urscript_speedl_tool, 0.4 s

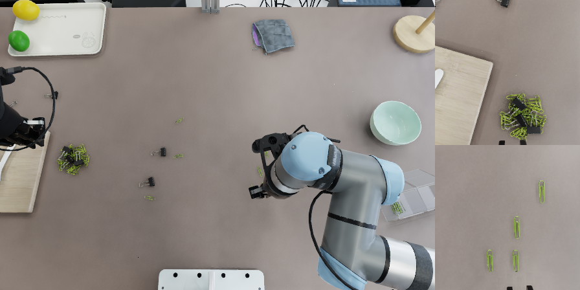R 144 732 132, 1 100 0, 97 -1 26, 18. L -440 642 237, 0 100 0, 97 0 26, 18. Camera 785, 1 94 34, 100 -1 0

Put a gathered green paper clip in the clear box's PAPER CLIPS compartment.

speedl(in_tool([0.031, -0.001, 0.052, 0.00, 0.00, 0.00]), a=5) # right
rq_move(204) # right
speedl(in_tool([0.000, 0.000, 0.000, 0.00, 0.00, 0.00]), a=5) # left
rq_move(204) # left
